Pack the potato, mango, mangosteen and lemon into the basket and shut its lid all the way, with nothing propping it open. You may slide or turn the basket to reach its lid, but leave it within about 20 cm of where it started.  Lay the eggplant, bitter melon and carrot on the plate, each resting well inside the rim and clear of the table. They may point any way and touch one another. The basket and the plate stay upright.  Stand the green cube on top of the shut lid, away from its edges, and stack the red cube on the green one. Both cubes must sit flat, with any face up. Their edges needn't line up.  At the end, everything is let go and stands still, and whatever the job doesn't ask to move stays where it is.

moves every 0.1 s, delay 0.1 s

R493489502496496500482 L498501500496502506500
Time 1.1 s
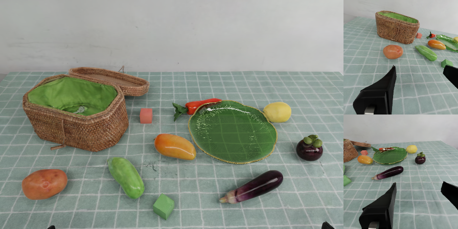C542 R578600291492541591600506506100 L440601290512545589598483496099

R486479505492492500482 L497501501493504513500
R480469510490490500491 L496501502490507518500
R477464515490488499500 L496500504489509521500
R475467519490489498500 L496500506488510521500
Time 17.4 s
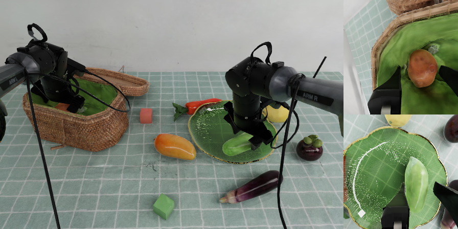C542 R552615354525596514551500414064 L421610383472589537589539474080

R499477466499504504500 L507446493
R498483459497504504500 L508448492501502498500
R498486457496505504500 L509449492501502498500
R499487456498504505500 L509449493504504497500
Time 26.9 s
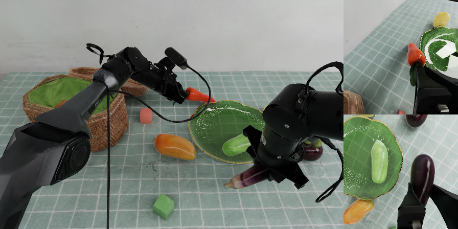C542 R554608325518596521552509415038 L512608390562569538551502414010

L501496499
L501496499
L501499498
hold
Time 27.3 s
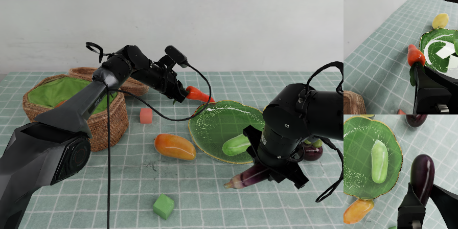C542 R554608325518596521552509415038 L512606390562569538550503414010

hold
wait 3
L500487499501499497491
L500475498502498494491
L500463499504498492491
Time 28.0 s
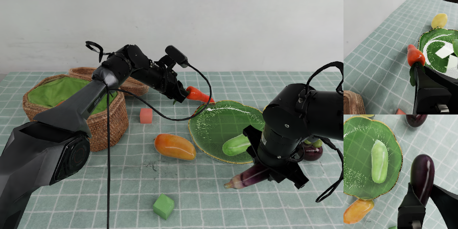C542 R554608325518596521552509415038 L512605389562569537550501414009

L500455502506498490491
L499457503506498490491
L498461503505498490491
L496476505503497493491
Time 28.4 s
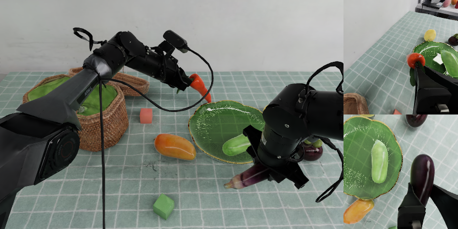C542 R554608325518596521552509415038 L514594387567562540550501414009

L495489506502497496491
L495497506501498498491
L496500505
L496500505
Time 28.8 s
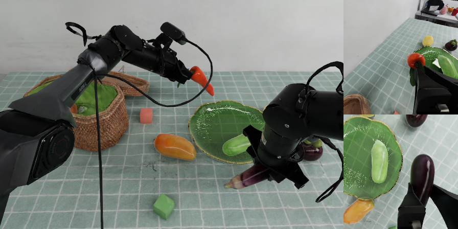C542 R554608325518596521552509415038 L514588388570558542551500414009

L496499505
L497500505
L497501504
L499501503
hold
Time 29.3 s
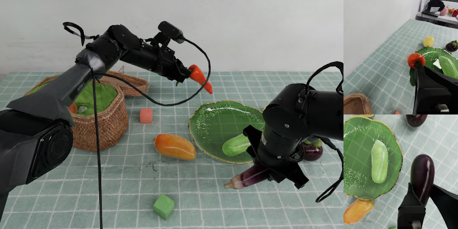C542 R554608325518596521552509415038 L513587389570557543552500415009

hold
hold
hold
hold
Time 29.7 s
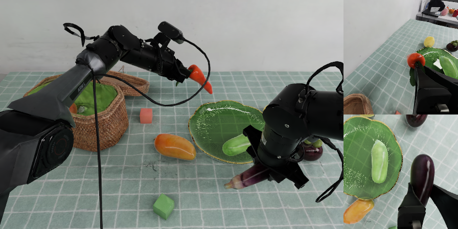C542 R554608325518596521552509415038 L513588389570557543552500415009

hold
R509500501 L510496491
R519500503 L519492483
R526501503 L528491475
R527503502 L535490470
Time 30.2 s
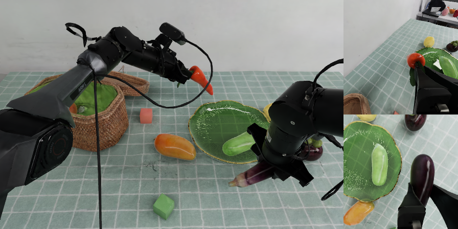C542 R557607326518596522552509415038 L515588387570557543553499415009

R517504500 L537495469500500501491
R508504499 L535501470
R502504499 L534505470
R501504499 L533506470499499502491
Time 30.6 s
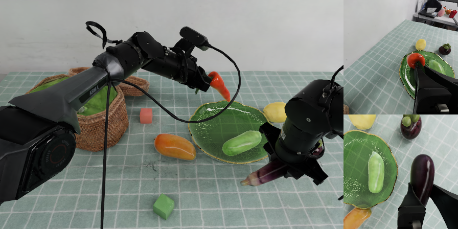C542 R562607326518596521552509415038 L527587378570558543553499415009

R501504499 L533506471
R501504498 L533505471
R501503498 L529510474499499502491
R501502499 L525515477
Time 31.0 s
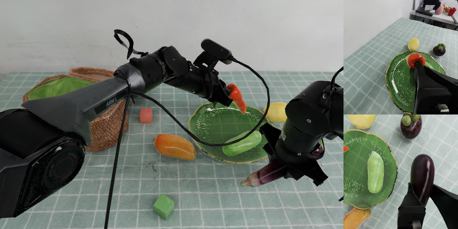C542 R563608326518596521552509415038 L538591369569559542553499415009

L508522481497500506491
L494527485495500509491
L483530486493500512491
L479530485492500514491
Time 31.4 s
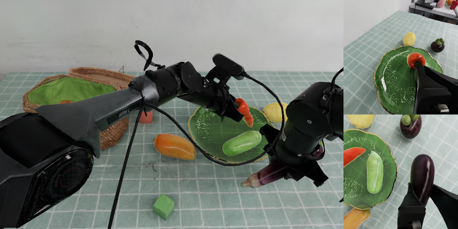C542 R563608326518596521552509415038 L541598363565564541554499416009

L478532484491501516491
L480530486491501515491
L485523489493501512491
L489523491493500510491
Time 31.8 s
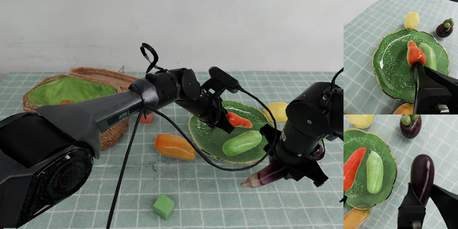C542 R563608326518596521552509415038 L535606360555576535554500416009

L492523494494500509491
L493521494495500508491
L494519494496501508491
L496513494497501506491
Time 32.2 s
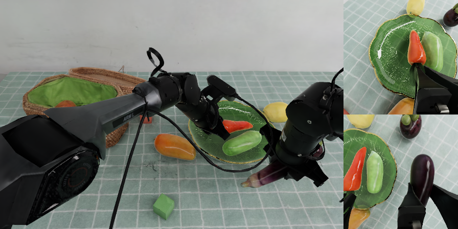C542 R563608326518596521552509415038 L532613359548582531555500416009

L499510494497501505491
L500510494498501504491
L499512494498502504491
L499513494498502504491
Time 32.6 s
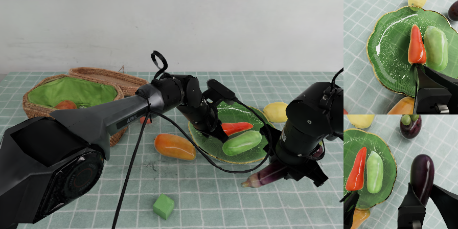C542 R563608326518596521552509415038 L531615358545584530555500416009

L499513494498502504491
L499510495498501503491
L499506495499501503491
L500503495
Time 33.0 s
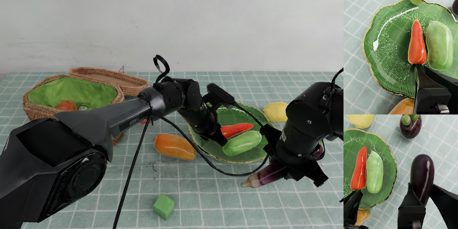C542 R563608326518596521552509415038 L531618358544585528555500416009

L500503495
L500502495
L500502495499502502531
L500502496499501501531
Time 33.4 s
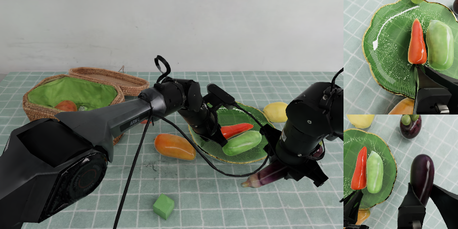C542 R563608326518596521552509415038 L531618358543586528554500416013

L500501497499501501522
hold
hold
hold
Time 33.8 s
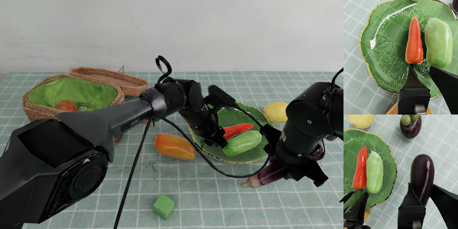C542 R563608326518596521552509415038 L531619357542586527554500416038

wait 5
L495490497
L490479495
L483471493500501500540
L478466493501502500540
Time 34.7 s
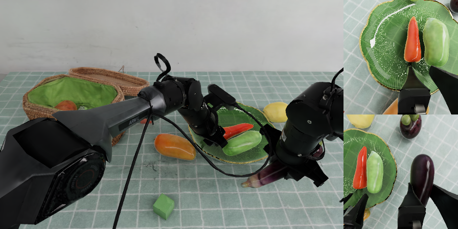C542 R563608326518596521552509415038 L530616356542587526553500415046

R496498512 L476472494503509502538
R492496524501501500490 L476479495504515504519
R488495535502502501490 L476487495504520506507
R488495538 L476492494504521506500
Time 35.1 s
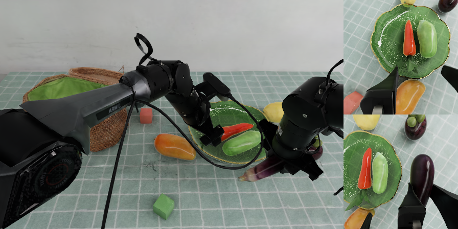C542 R562607329517596522552510415038 L525608354543587526546504411090

R488496538501502500490 L475495494504522506500
R488496538501502500490 L475495495504522505500
R488496538501503500490 L475495495504522505500
R489496538 L475495495504522506500
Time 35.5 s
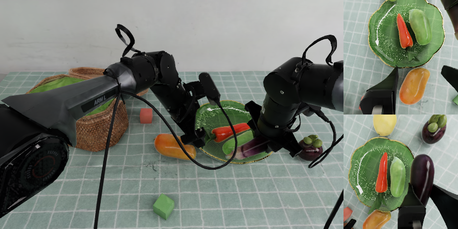C542 R557605344516595525550514414038 L516607353542589518518511402090

R489496538501502500490 L475495494504522506500
R488496538503502501490 L476495494504522506500
R488496538504502502490 L476494495504522506500
R488496538504502502490 L476494495504522506500
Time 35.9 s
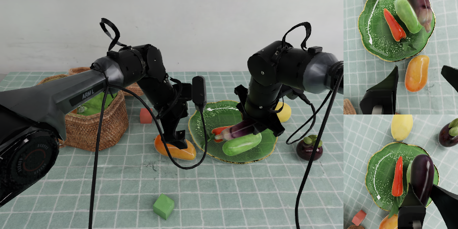C542 R553604357516595528548517414038 L509607352539591511493515401090

R488496538505501502490 L477493496504520505500
R488496538505501502490 L478493498505519505500
R488498538506501502490 L485493499504512503500
R488500538506502502490 L491493500502506501500
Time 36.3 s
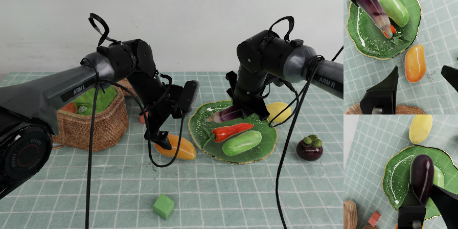C542 R548603370513593534546525415038 L503606351536593507470518406090

R491512530502503501490 L495494500
R494522521497504499490 L497494500
R498520511496504498490 L497495500
R500521503496503498490 L497495500
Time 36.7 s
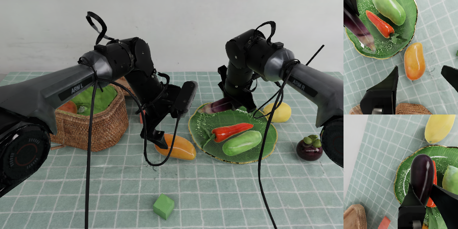C542 R545606379513592536544527414038 L502606351535593506466519408090

R500519501497502499490 L498496500
R500518502498502499490 L499497500
R499518502
R499513502
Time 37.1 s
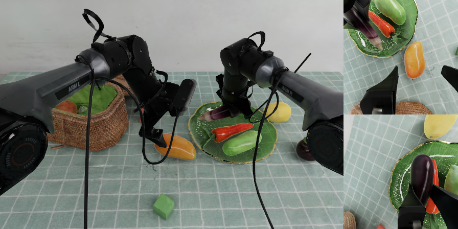C542 R546613379516594531543521412038 L501605351535593507467519408090

R499510503500501500490
R500510502
R500511502499501499490
R500511502
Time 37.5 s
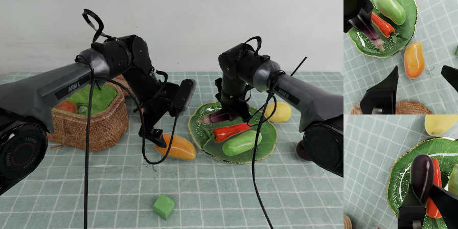C542 R546616379516594530543521412038 L501605351535593506467519408090

R500512502
R500509503500502499490
R500506502
R500504502
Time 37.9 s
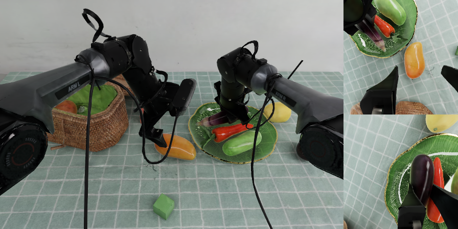C542 R545618379516594529543520412038 L501604351536593506467519408090

R500501502
hold
R500500502501501499518
R500500501500500499518
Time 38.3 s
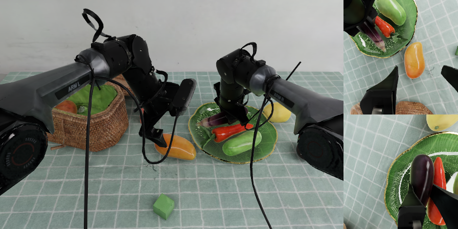C542 R545619379516594529542520411040 L501604351536593506467519408090

R500500501500500500513
hold
hold
hold
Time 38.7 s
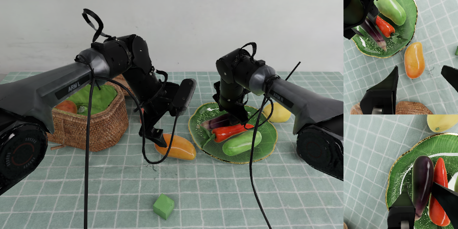C542 R545619380517594529541520411055 L501604351536593506467519408090

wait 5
R502487498502499501500 L503513500504501506500
R503474497504499501500 L507525500507502512500
R512467491503498500540 L509536500507502512500
R520465487501498499540 L511543501504501508500
R530476482498497496526 L508544503501500504500
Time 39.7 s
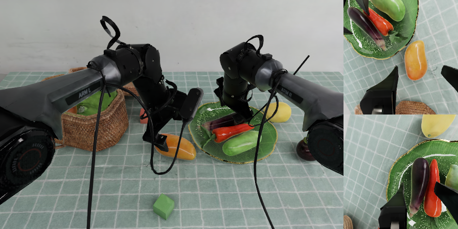C542 R547613378516594530542521412079 L503610351528595511463522410090

R536486478496498494506 L505540503
R539494475494498493500 L503527502
R540496476494498493500 L503516501
R540496477495497494500 L502510499501501501491
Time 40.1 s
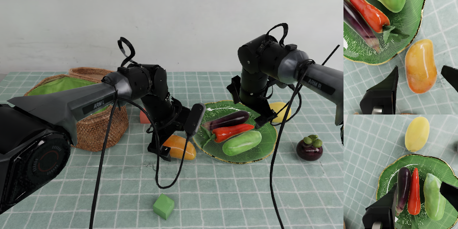C542 R557608370521594525544514411095 L504619352526596511463521409090

R540495477495497494500 L502508499501501501491
R539495477496498494500 L502508499501501501482
R539496477497498494500 L502507499501501501482
R539496477497499495500 L501506499500501502482
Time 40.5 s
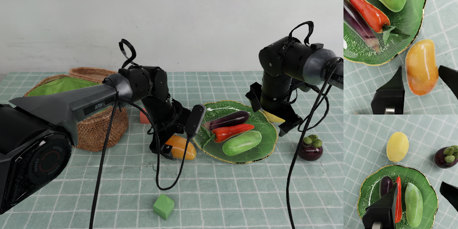C542 R568607363525595520545506411095 L504620352526596512463521410076

R539496477497499495500 L500505499500500501482
R539496477497499495500 L499503500500500501482
R539496477496499495500 L499503500499500501482
R537496478496499496500 L499492499500500500482
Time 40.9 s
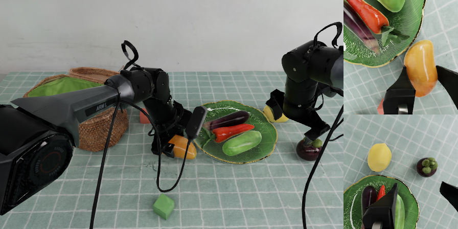C542 R580606355530594515545500411095 L505620351526596512462522410060

R534497479497499496500 L499482499500499500491
R523497486498498497500 L499471499500499500491
R512498493 L499462499501499500491
R505498498 L500466499
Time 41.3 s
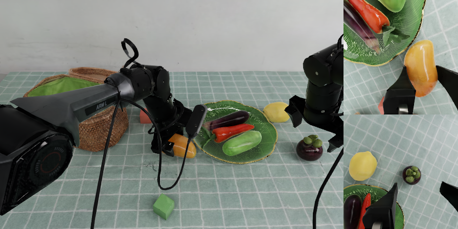C542 R590606348534594510544494411095 L505619352525596512462521410059

R503499499 L501466499
R503499500 L500468499
R503499500 L500468499
R502499500 L500470499502500498490
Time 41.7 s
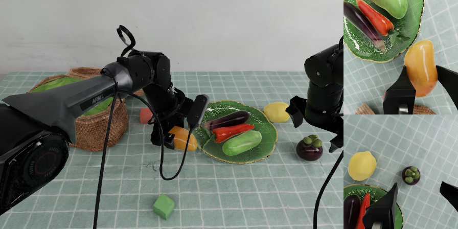C542 R591606348534594511545494411095 L505611352524596513462521410059

L500473499
L500476499
L500477500
L500477500
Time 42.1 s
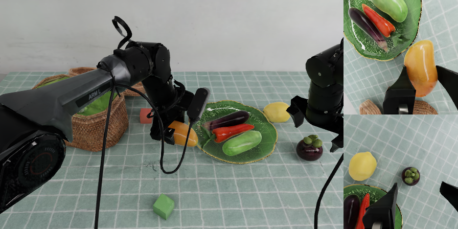C542 R591605348534593511546494412095 L505607352525596513462522410059

L499477499
L499478499
L499481499
L499483499
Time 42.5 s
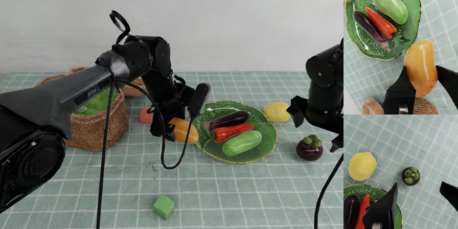C542 R591605348534593511546494412095 L505605352525596513462522410059

L499485500
L499485500
L499485500
L499486500
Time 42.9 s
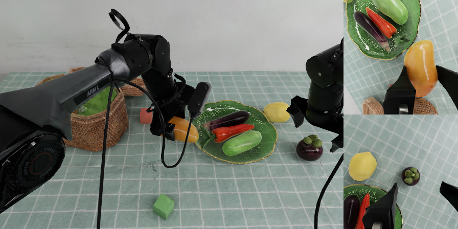C542 R591605348534593511546494412095 L505604352525596513462522410059

L499488500
L499493500
L499497500
hold
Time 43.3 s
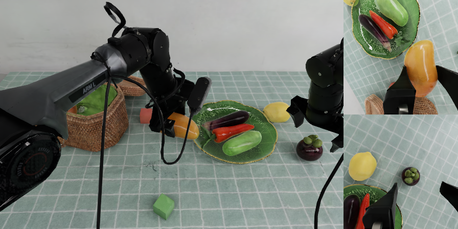C542 R591605348534593511546494412095 L505600351526596514462523410059

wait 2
L493490504503497499490
L487479508505494498490
L479472513507491497490
L473471517508489496490
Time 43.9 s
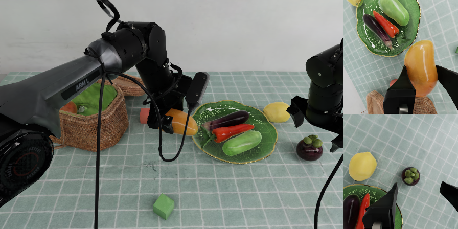C542 R591605348534593511546494412095 L503596352527595517466526410059

L469476520507488497490
L467481522506486499490
L466486523505486500490
L465488524505486500490
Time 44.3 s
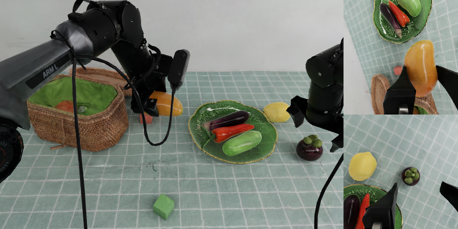C542 R591605348534593511546494412095 L494588357527593526477532408059

L464488525505486499490
L463488526505486499490
L463488526505486499490
L463489526505487499490
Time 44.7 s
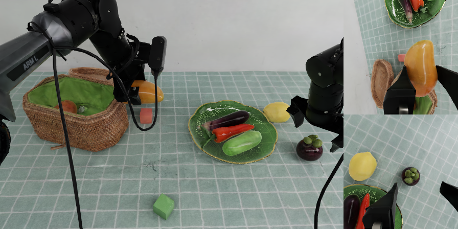C542 R591605348534593511546494412095 L481584365521592534494536407059

L463492525505488498490
L463494525504488497490
L463496526504488496490
L464495527505489495490
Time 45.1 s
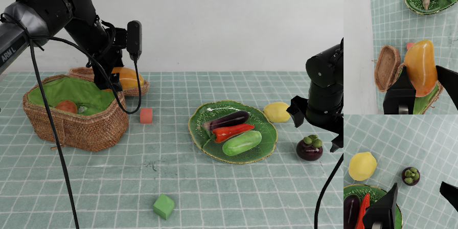C542 R591605348534593511546494412095 L468580372518589541507541409059

L465497527505488494490
L466499527505487494490
L468508526502488497490
L470516525499489500490
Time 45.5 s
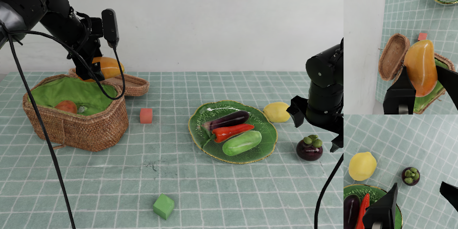C542 R591605348534593511546494412095 L456577379516587548522544413059

L482530517495492503490
L490543509491494506490
L495550504489496505490
L500551502489499502490
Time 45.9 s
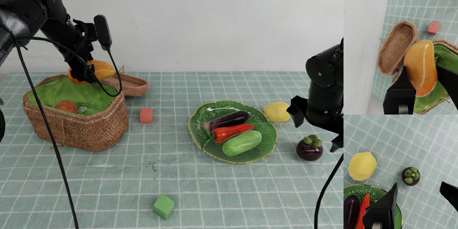C542 R591605348534593511546494412095 L449585384509589545529541413059

L503550501490501500490
L503550501490502499490
L503550500490502499490
L503558499488502499490
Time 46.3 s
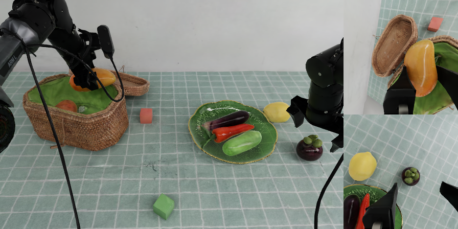C542 R591605348534593511546494412095 L448590385508590542530538413059

L503565497486502499490
L502570495485503500490
L502573492483503500490
L501572489482502501490
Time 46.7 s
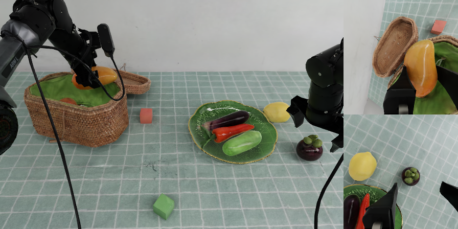C542 R591605348534593511546494412095 L449590388511589545530540414059

L500571486481502501490
L500571483481502502490
L499571482480502502490
L499569482481502502490
